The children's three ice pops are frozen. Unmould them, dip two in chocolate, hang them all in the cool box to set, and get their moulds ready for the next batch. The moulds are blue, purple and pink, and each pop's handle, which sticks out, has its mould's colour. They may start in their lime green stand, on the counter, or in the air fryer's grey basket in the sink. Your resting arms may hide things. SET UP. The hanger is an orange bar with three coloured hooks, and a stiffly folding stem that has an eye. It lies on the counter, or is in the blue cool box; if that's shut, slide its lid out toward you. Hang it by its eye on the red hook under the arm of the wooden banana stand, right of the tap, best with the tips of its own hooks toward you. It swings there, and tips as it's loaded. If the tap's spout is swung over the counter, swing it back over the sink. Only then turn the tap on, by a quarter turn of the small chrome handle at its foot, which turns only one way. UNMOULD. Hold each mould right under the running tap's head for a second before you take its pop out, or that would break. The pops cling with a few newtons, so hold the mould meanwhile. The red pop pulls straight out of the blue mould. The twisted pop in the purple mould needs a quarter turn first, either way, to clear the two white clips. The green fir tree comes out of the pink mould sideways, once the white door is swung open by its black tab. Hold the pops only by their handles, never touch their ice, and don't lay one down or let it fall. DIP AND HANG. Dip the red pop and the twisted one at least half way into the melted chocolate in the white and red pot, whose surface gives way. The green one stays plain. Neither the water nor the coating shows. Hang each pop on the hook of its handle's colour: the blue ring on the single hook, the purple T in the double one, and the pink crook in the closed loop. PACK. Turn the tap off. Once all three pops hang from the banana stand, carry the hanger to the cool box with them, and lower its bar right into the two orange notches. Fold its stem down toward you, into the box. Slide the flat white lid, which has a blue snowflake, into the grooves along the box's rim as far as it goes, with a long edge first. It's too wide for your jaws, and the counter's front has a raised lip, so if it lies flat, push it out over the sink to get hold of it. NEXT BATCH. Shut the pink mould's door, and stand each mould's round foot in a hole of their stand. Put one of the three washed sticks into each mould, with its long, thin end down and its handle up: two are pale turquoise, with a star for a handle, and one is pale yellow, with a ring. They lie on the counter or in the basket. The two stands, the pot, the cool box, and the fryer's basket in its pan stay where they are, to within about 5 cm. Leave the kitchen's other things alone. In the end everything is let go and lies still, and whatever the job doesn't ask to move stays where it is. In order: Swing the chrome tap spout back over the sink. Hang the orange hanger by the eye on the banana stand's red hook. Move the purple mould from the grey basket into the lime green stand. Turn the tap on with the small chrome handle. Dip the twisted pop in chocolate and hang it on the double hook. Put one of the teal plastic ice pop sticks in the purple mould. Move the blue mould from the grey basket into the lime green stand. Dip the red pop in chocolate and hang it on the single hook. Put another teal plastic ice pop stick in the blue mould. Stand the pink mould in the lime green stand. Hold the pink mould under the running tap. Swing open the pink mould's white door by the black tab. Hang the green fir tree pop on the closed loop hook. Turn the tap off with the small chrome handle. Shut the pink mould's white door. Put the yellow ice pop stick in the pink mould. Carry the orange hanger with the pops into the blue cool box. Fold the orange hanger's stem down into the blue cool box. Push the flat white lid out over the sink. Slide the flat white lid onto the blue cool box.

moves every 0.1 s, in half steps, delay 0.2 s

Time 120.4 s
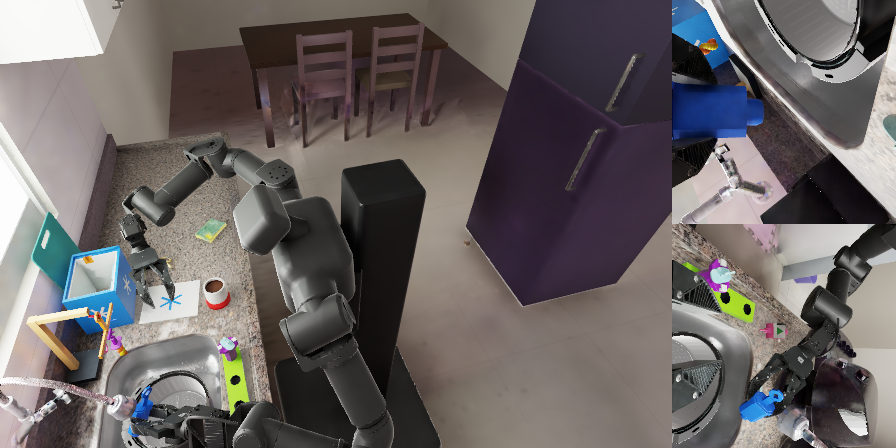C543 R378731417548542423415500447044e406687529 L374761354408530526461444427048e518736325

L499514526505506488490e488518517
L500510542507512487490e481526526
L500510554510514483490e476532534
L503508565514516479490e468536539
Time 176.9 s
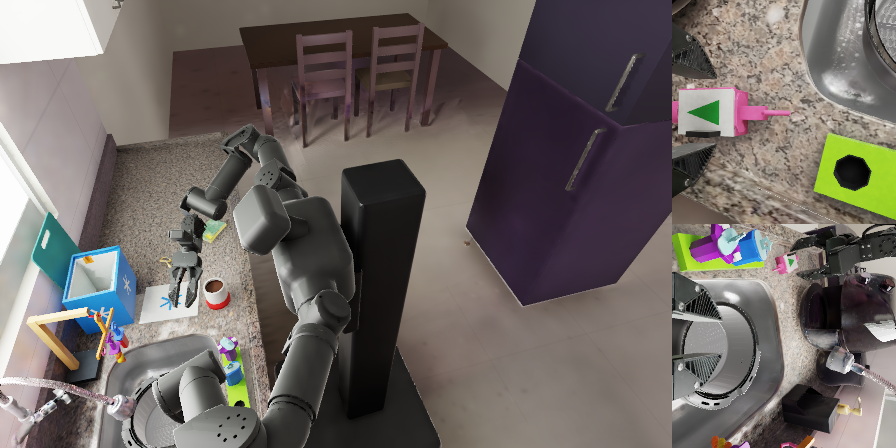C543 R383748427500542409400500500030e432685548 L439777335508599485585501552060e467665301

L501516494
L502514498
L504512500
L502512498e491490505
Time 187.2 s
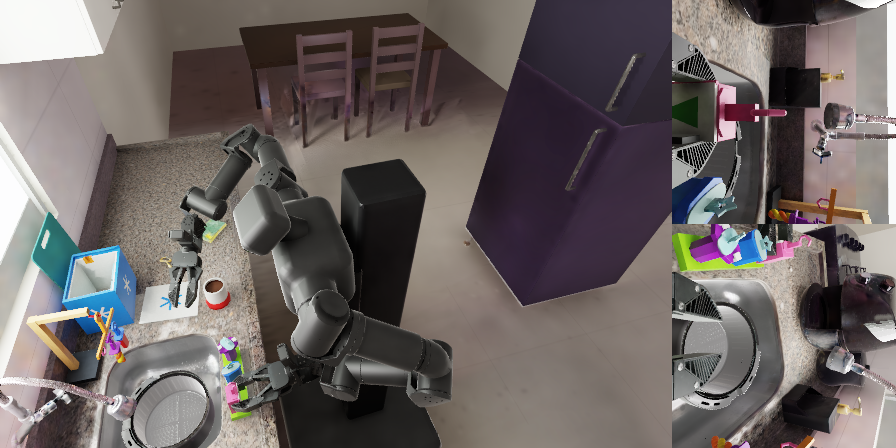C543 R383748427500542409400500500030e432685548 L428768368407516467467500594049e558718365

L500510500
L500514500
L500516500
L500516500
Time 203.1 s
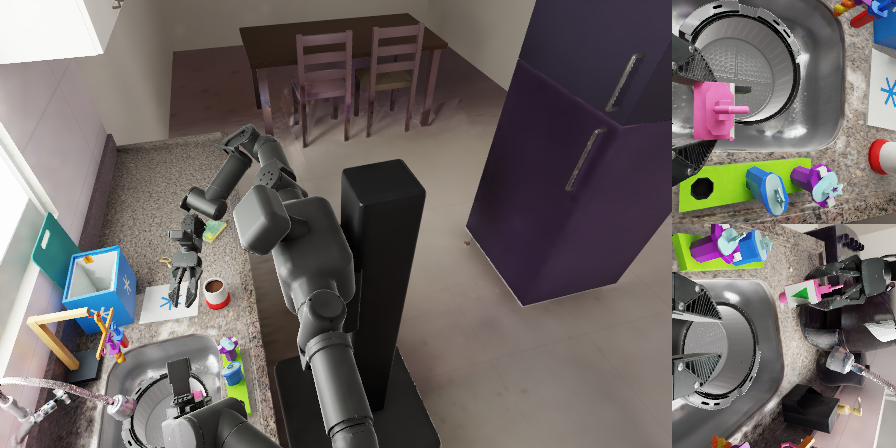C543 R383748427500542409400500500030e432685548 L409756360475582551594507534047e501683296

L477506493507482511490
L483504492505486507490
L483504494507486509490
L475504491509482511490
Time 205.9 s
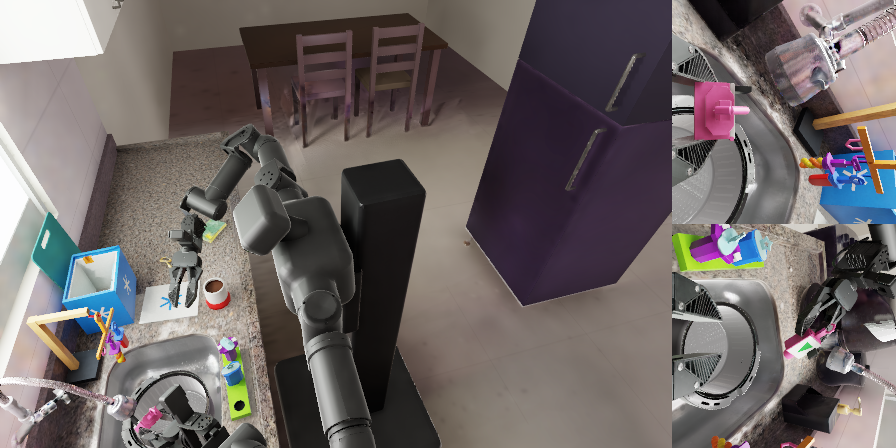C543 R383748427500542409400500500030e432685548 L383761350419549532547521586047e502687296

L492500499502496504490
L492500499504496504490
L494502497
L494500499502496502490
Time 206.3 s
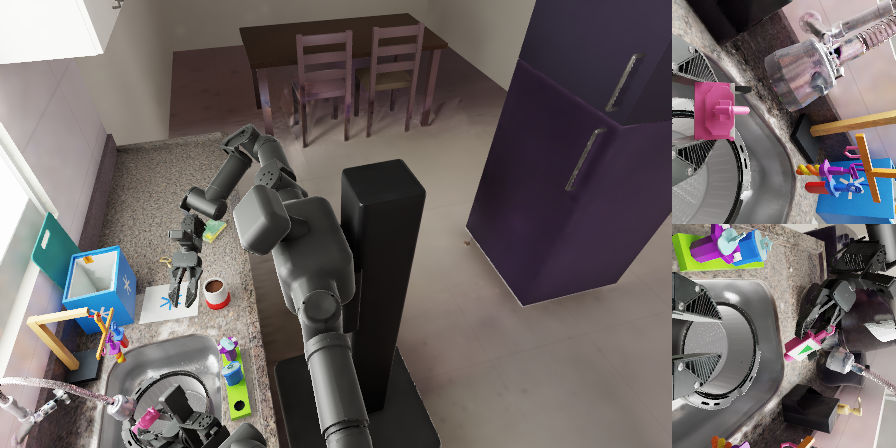C543 R383748427500542409400500500030e432685548 L381761350417547530544521587047e500688296

L492498499502494504490
L492500499
L494502499502498502490
L496500500
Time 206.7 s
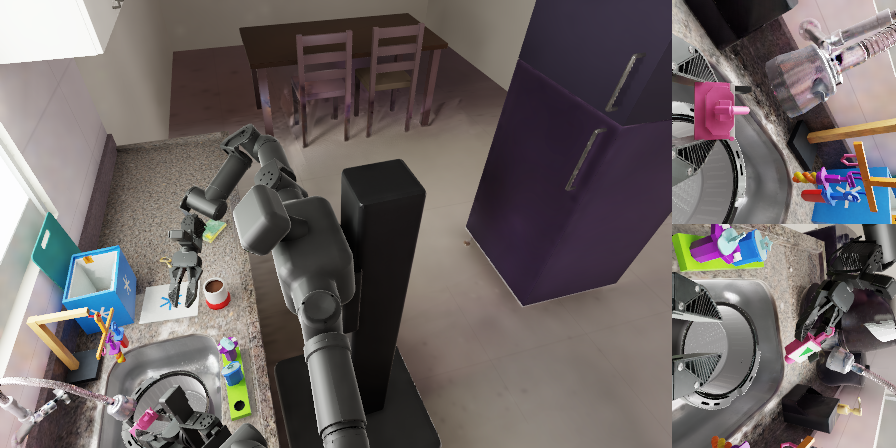C543 R383748427500542409400500500030e432685548 L380761350415545528541521589047e499688296

hold
hold
L498496500
L498496500
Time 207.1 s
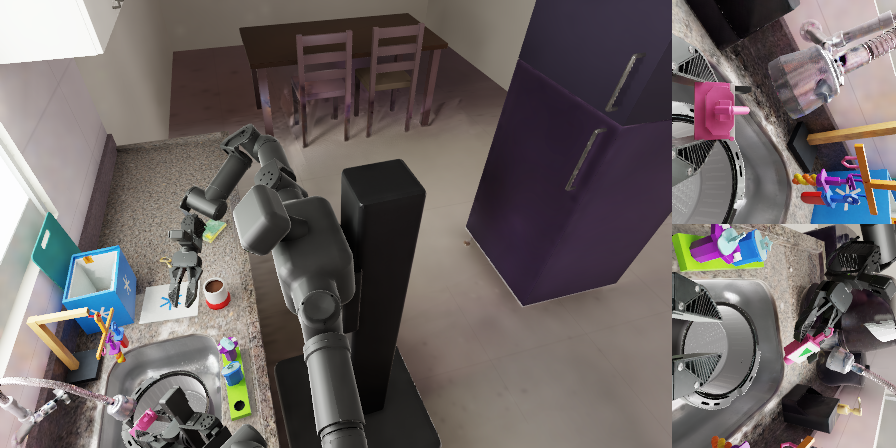C543 R383748427500542409400500500030e432685548 L380762350415544528540520589047e498688296

hold
hold
hold
hold
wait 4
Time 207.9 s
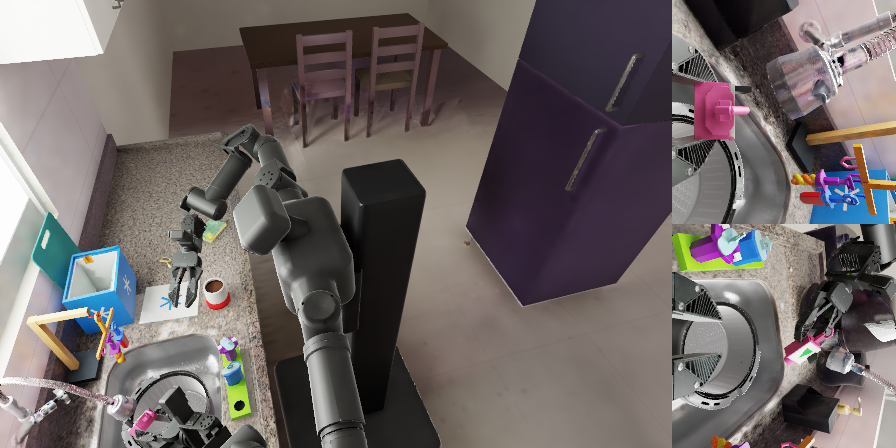C543 R383748427500542409400500500030e432685548 L380761350415544528540521589047e498688296

hold
hold
hold
hold
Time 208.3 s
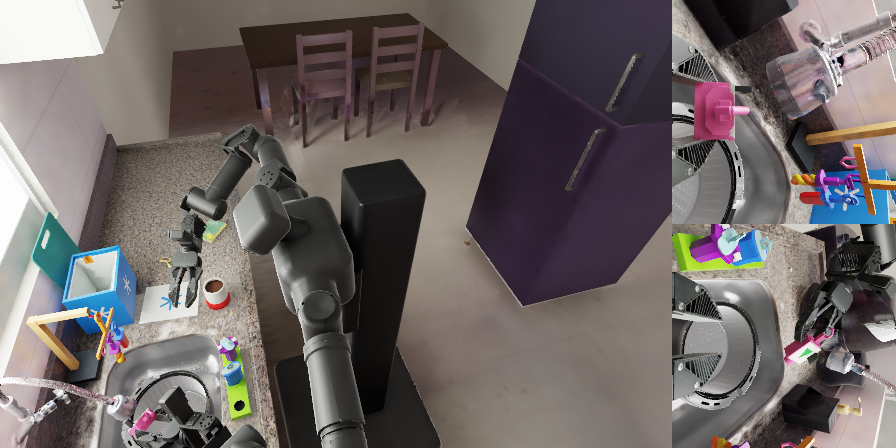C543 R383748427500542409400500500030e432685548 L380761350415544528540521589047e498688296

hold
hold
hold
L505502511498506496490
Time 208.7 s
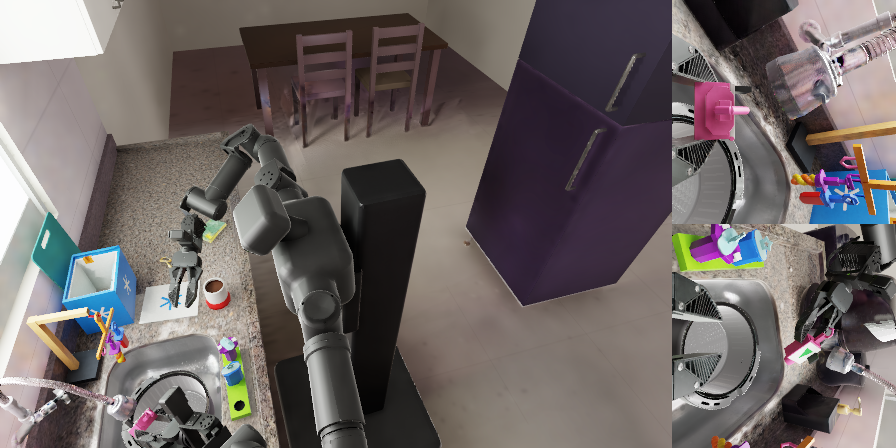C543 R383748427500542409400500500030e432685548 L380761350415544528540521589047e498688296

L512502521495514493490
L513498528495516493490
L511498525495514493490
L511498527495516493490
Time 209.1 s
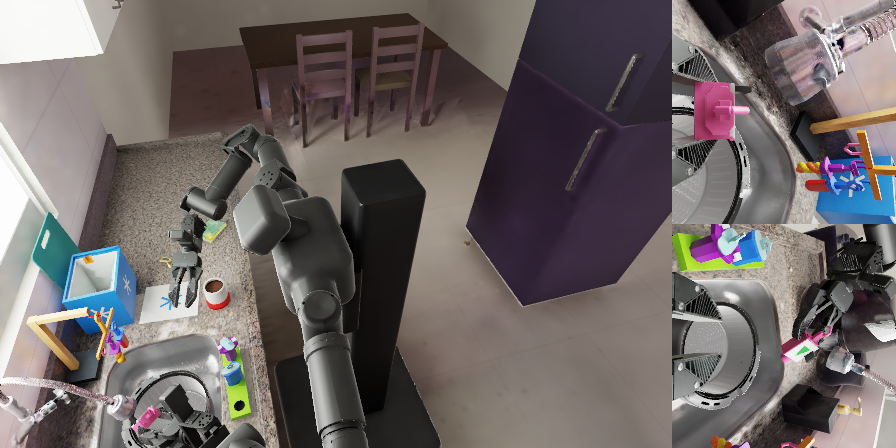C543 R383748427500542409400500500030e432685548 L381762352418548532546521586047e498688296

L511498529495518493490
L511498529493516491490
L511498527493516493490
L509494531495516493490
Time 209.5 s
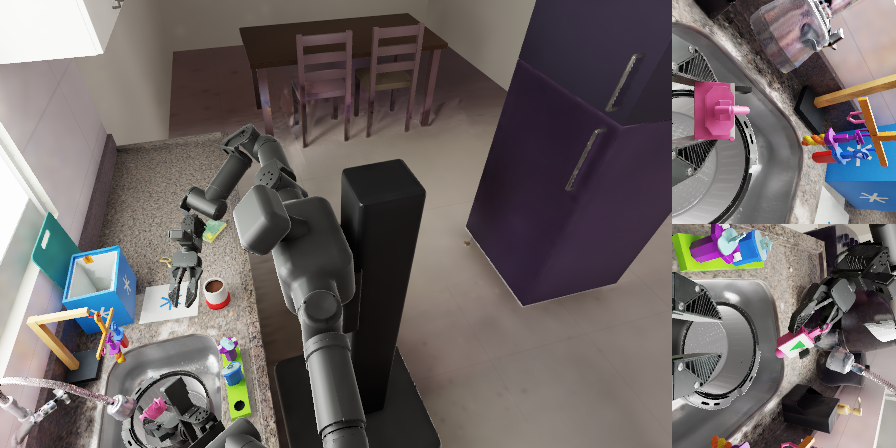C543 R383748427500542409400500500030e432685548 L384762357425554539557522580047e498687296

L509498529495516491490
L509496533495518493490
L507498529495516493490
L507498529495516493490
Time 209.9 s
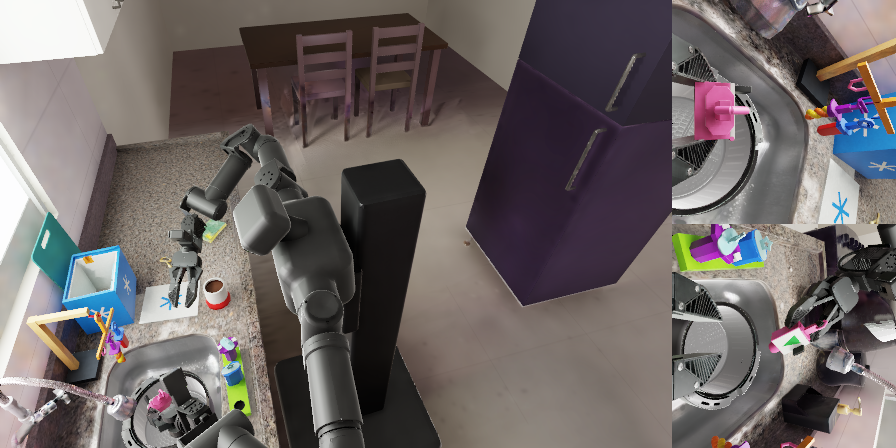C543 R383748427500542409400500500030e432685548 L386762363433560545567521571047e495686295

L507496531495518491490
L507498533493518491490
L503496526495516493490
L505496529495516493490
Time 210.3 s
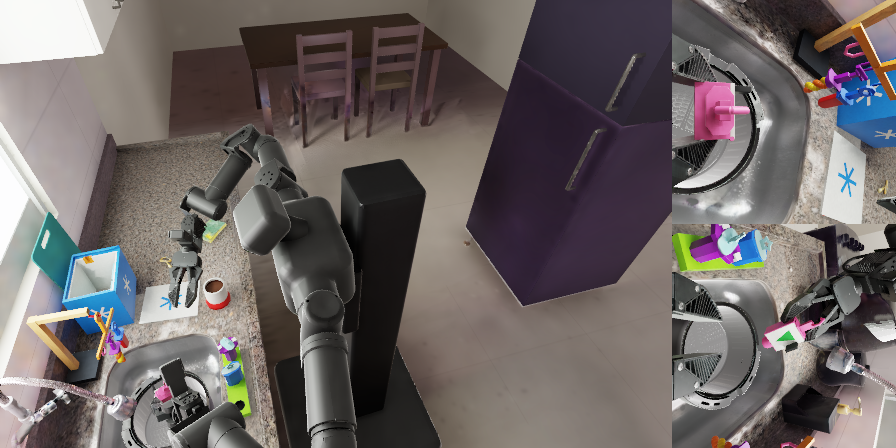C543 R383748427500542409400500500030e432685548 L388762368443565550576520562047e490684295

L503498526493516493490
L501496530493518491490
L499498524495514493490
L497496524495514493490
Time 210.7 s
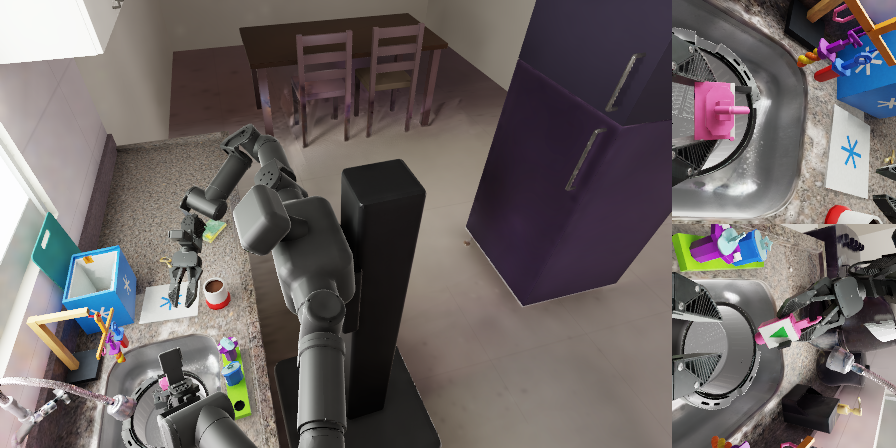C543 R383748427500542409400500500030e432685548 L389761374453570553584518551047e484682296

L501498526493516491490
L497496528493518493490
L499496524495516493490
L497498524495514493490
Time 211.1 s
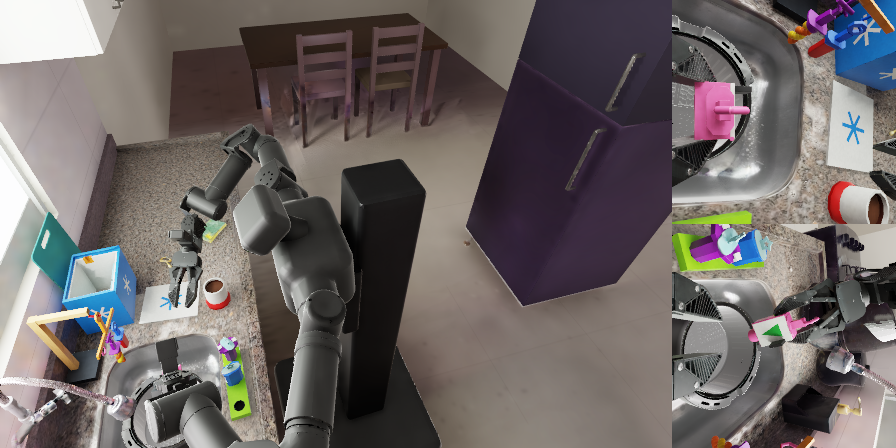C543 R383748427500542409400500500030e432685548 L389760380463575555590515540047e475679297

L497496526493516491490
L497496528493516491490
L493494525495514493490
L497498514496508496490
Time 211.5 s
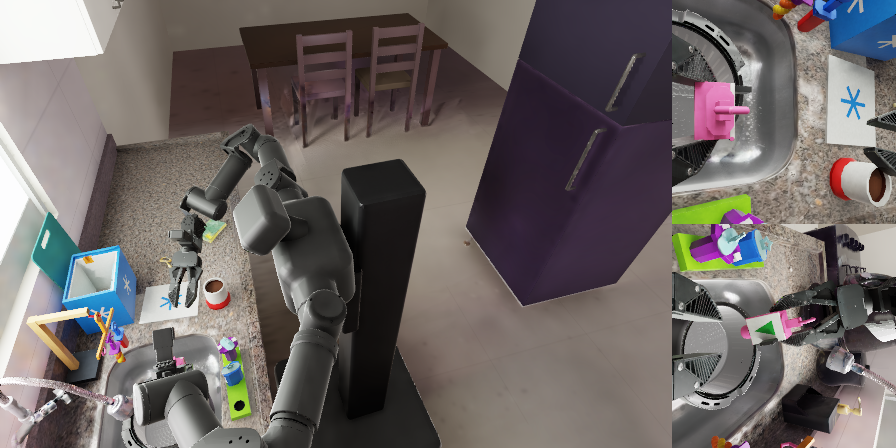C543 R383748427500542409400500500030e432685548 L390760385473578556595511530047e468677299

L497500512496508498490
L500500516496510496490
L498498520496510496490e466478518
L496498516496510496490e468478519
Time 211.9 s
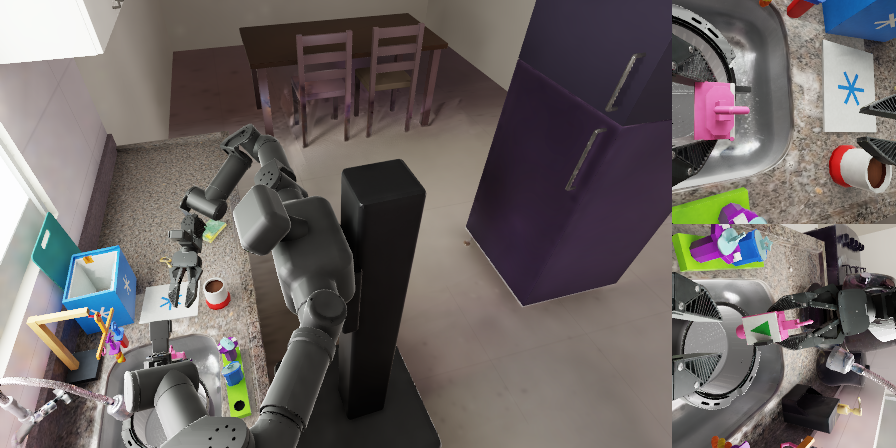C543 R383748427500542409400500500030e432685548 L389759389481581555597509521047e461674303

L499500512495510493490
L499500512494508495490
L499500510496506498490
L499500510498504496490
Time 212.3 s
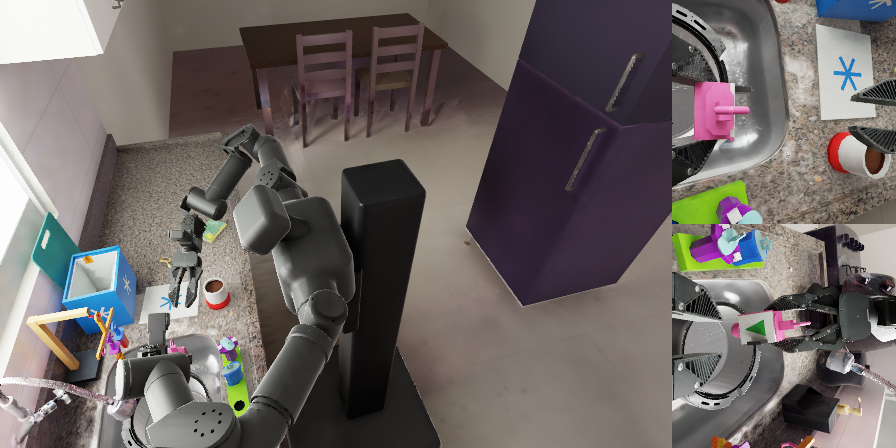C543 R383748427500542409400500500030e432685548 L389758392487583555599506515047e455671306

L499500508498504496490
L499500510498506498490
L499500508498506498490
L499498508498504498490
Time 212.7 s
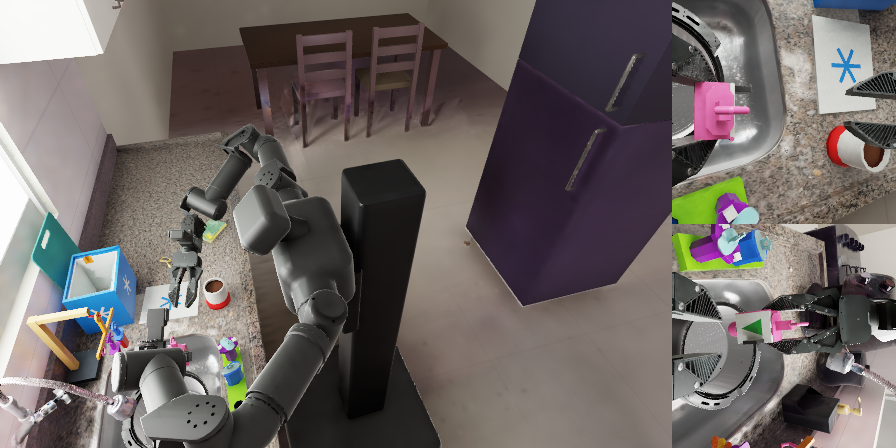C543 R383748427500542409400500500030e432685548 L389758394491584554599504511047e452670308

L497500508498504498490
L499500508
L499500506498504498490
L499500506
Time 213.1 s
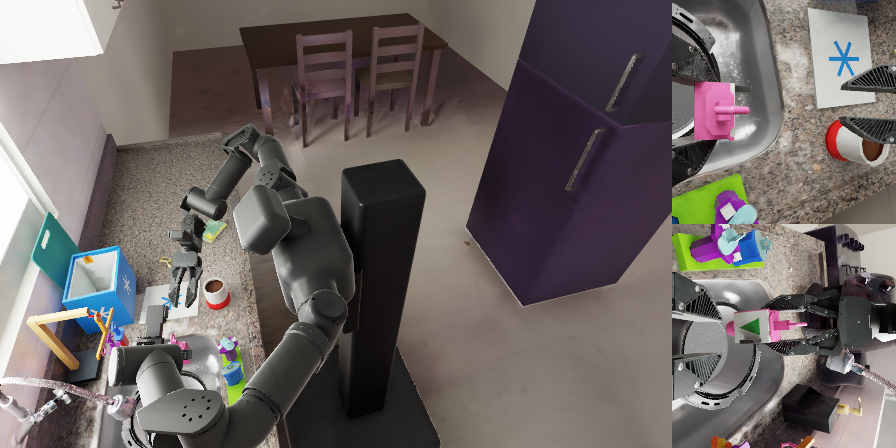C543 R383748427500542409400500500030e432685548 L389758396494585553600503507047e449669310

L497500506496504498490
L499500506
L499500508498504498490
L499500506
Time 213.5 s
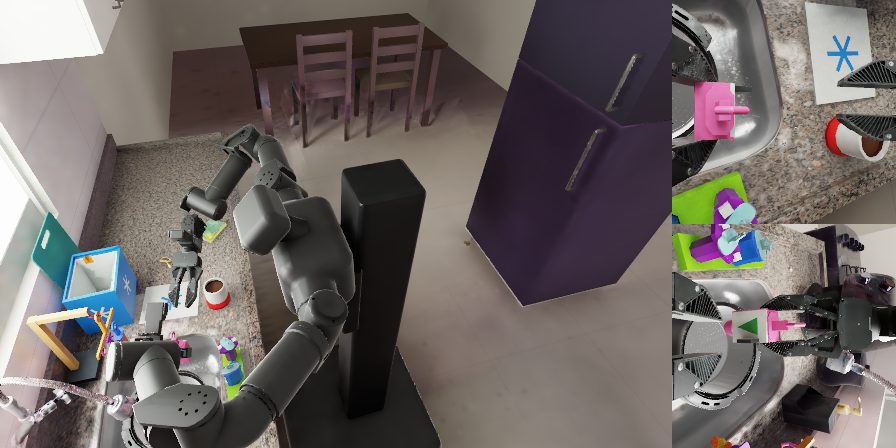C543 R383748427500542409400500500030e432685548 L389758397497585552600501504047e447668311

L497500508498504498490
L499500506
L500500504
hold
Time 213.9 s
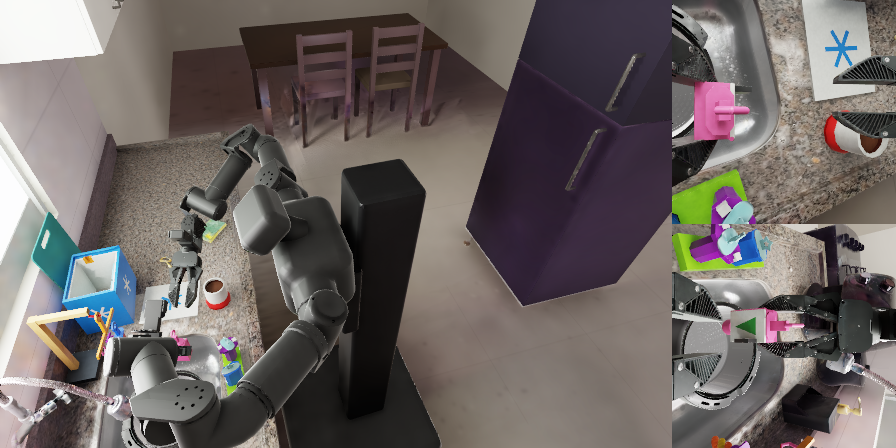C543 R383748427500542409400500500030e432685548 L389757398500586551600500501047e446668313

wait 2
R499512472
R500524444
R505526432500498498500
R503518454
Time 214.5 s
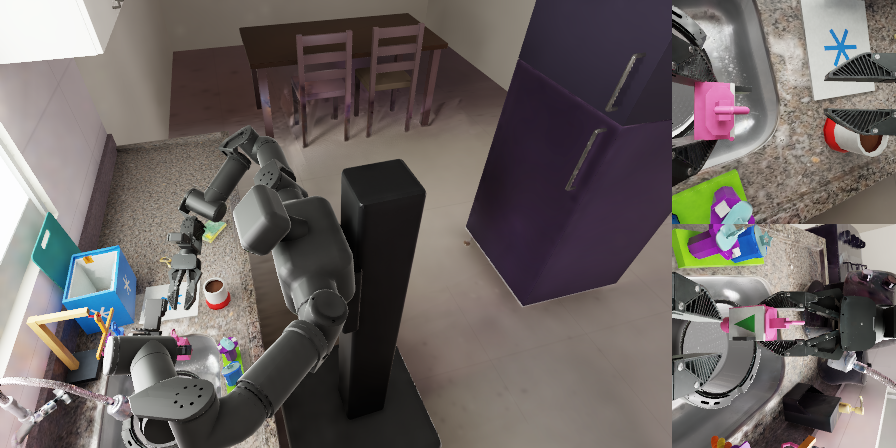C543 R382749424499543410400499500030e430687547 L389757399500586551600500501047e445668313

R500514462
R498516464
R502514466
R503512474
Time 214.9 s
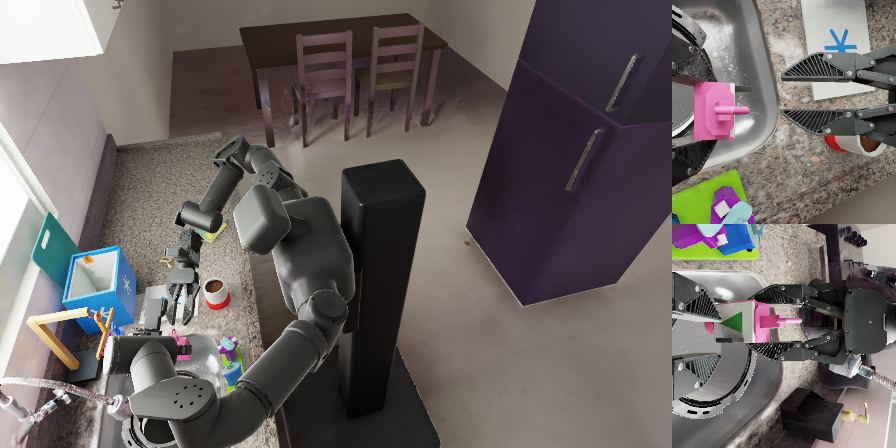C543 R383753414500543410400500500030e424693542 L389757399500586551600500501047e445668313

R500512478
R500510482
R501508486
R501508486
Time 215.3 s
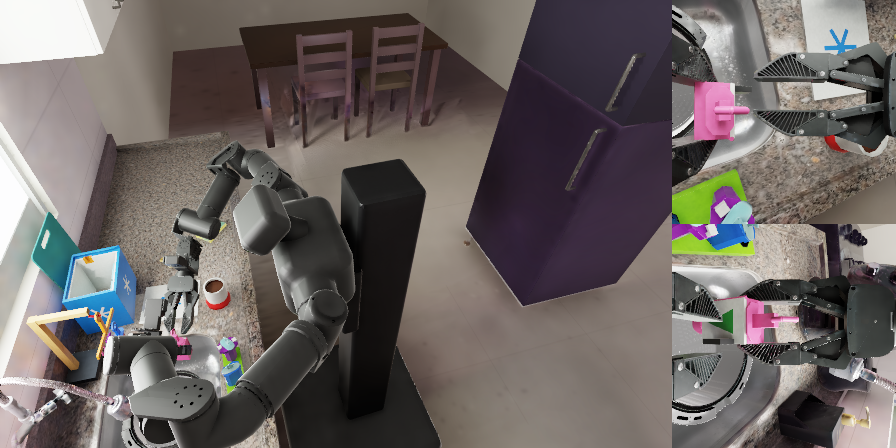C543 R383755409501543410400500499030e420697539 L389757399500586551600500501047e445668313

R501510486
R501510486
R501506492
R500504496500500498470
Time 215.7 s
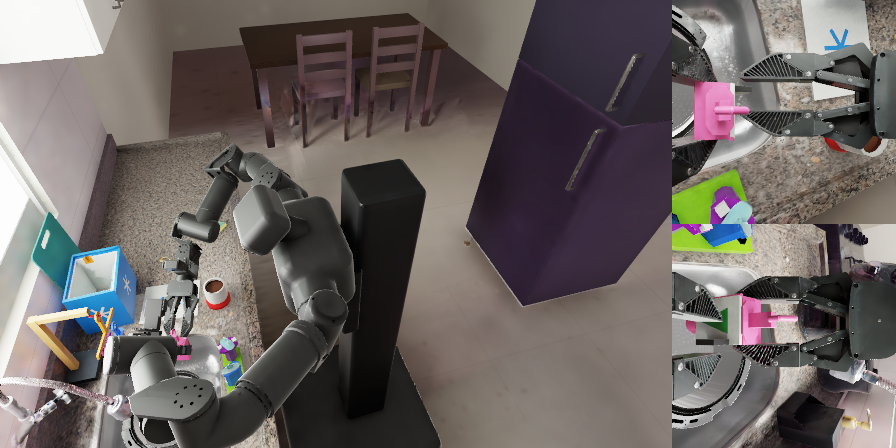C543 R383757406501543410400500499030e419698538 L389757399500586551600500501047e445668313

R498502500500500498470
R500502500500500500480
R500500500500500500495
R500500500500500500495
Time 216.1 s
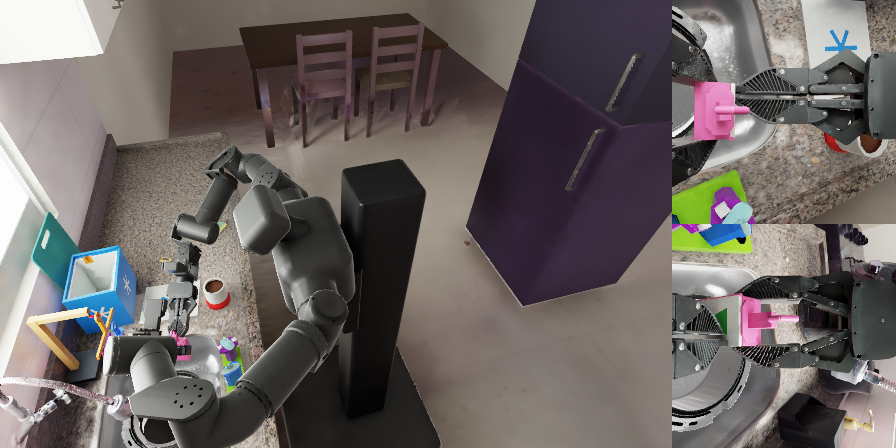C543 R383757405501543410400501499005e418699537 L389757399500586551600500501047e445668313

R500500500500500500495
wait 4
R501500506500516500495 L502500498500486500490
R503500512500530500495 L505500494500472500490
R512500515500534500495 L515500496500468498490
R513500513500534500495 L513500495500468498490
R511500509500520498495 L510500497500480498490
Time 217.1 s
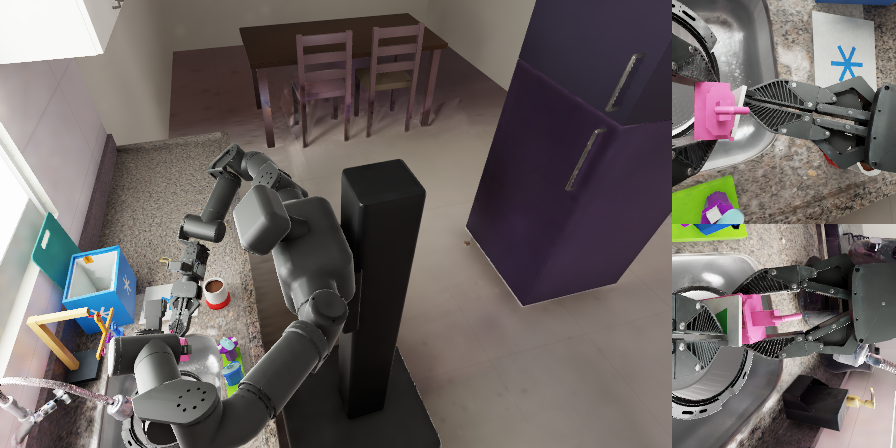C543 R383757406490543410401500511006e420698539 L388758398494586550599500512047e447668312

R511500507500518498495 L510500497500482500490
R507500509500524500495 L507500495500476500490
R513502507500522498495 L512502497500480498490
R511502507500520500495 L510502497500482500490
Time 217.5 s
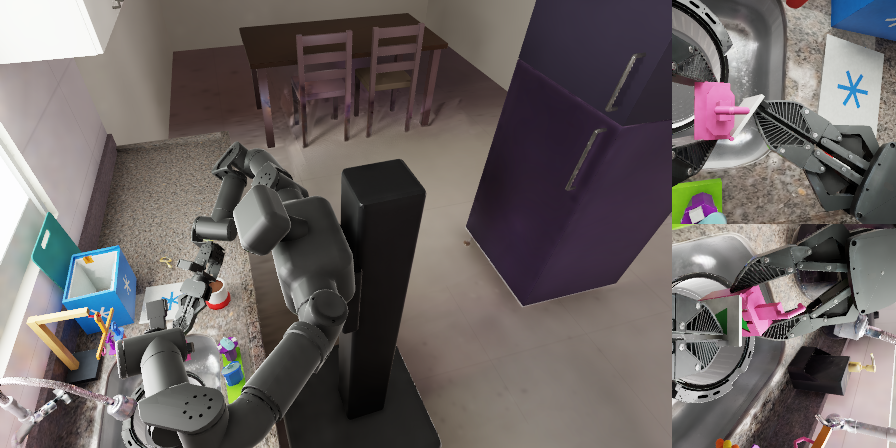C543 R384757409471543414405500532006e423697541 L389757397483586548595500533047e449668310

R509502507500520500495 L508502497500480500490
R510502505500518498495 L508502497500482498490
R508502505500516498495 L508502497500484498490
R508502505500514500495 L506502497500486500490
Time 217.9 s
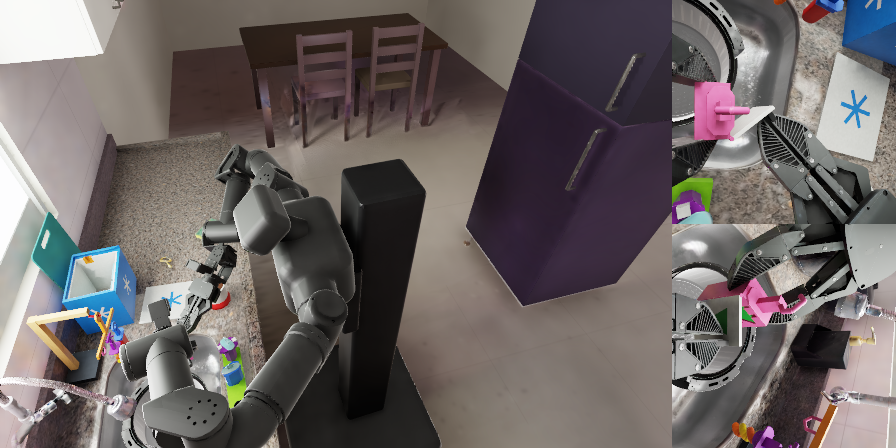C543 R385757410458543420412500547006e424699541 L391757397477586545589500546047e451669309

R510502503500514500495 L508502497500486500490
R508502503500514500495 L506502497500486500490
R508502503500514500495 L506502497500486500490
R508502505500514500495 L506502497500486498490e502494498
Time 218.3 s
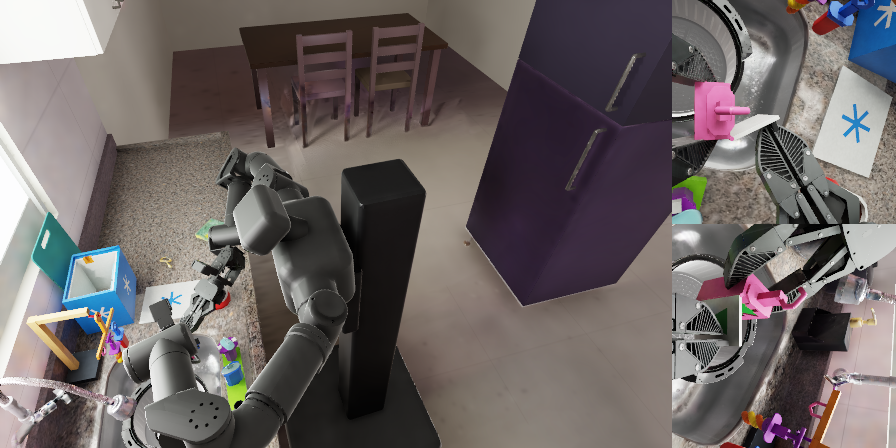C543 R386757411449543425417500556006e424702540 L392757396472586543583500555047e452669308

R508502503500514498495 L506502497500486498490e502494500
R508502503500514498495 L506502497498486500490
R508502503500514500495 L506502497498486500490
R508502503498514500495 L506502497498486500490
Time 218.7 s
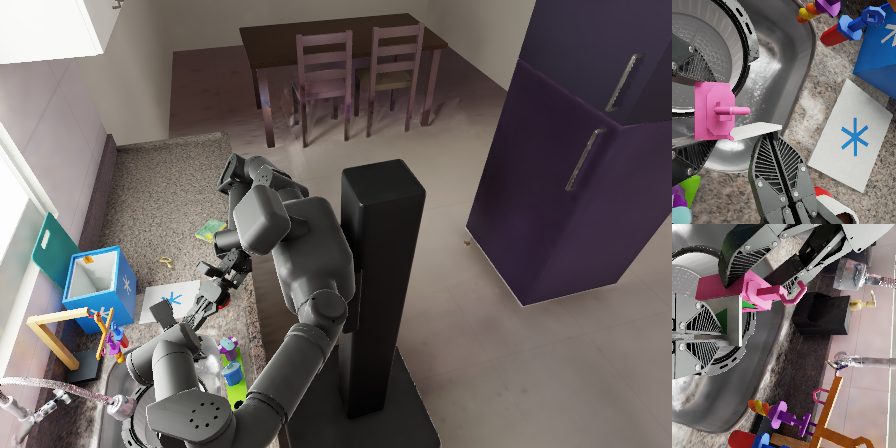C543 R387757412441543431424500565006e423706538 L392757396468586540577499564047e452669308

R508502503500514500495 L506502497500486500490
R508504503500508498530 L506504497500492500490
R506504499500502498530e508512499 L504504496
R502502500500500500525e508508501 L502502498
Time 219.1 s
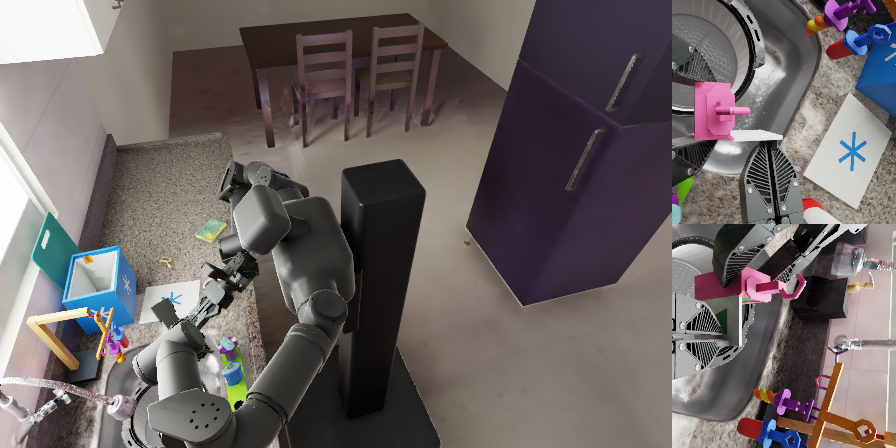C543 R388757413435542437430500572006e422710536 L393757396464586536571500570047e452669308

R500498498498500500509
hold
hold
hold
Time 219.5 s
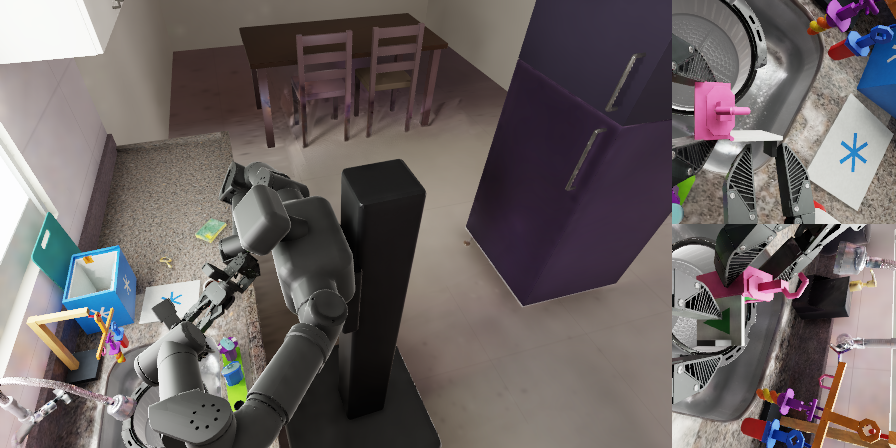C543 R388758413435543437431501572034e423711535 L393757396464586536570500571047e453670307

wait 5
R500488500
R500476500
R500466500
R498466500
R498466498
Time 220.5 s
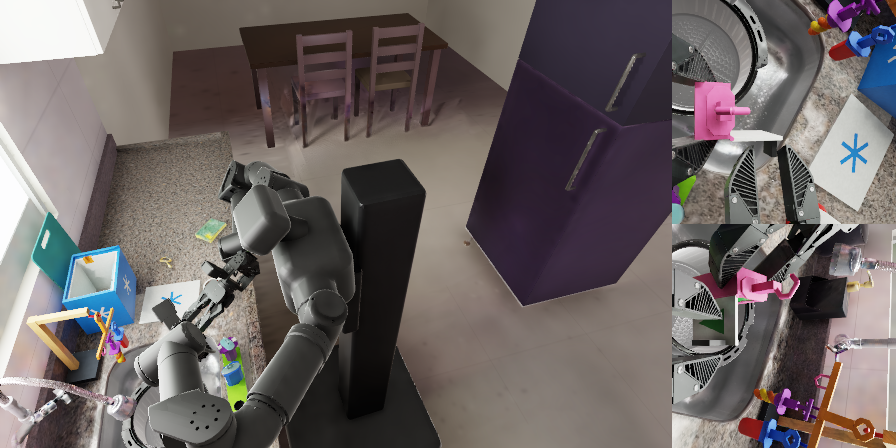C543 R389755413435543437431501572034e423710536 L393757396464586536570500571047e453670307

R498468498
R498470500
R498474500
R498480500
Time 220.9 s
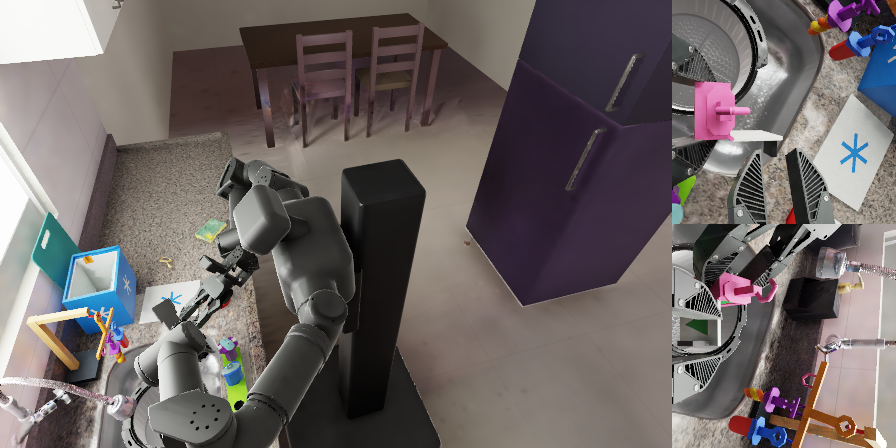C543 R389749413435543437431501572034e422708536 L393757396464586536570500571047e453670307

R500482498500490502500
R500484496500480500500
R494482499502480502500
R492484497502474502506 L496500500500516500490
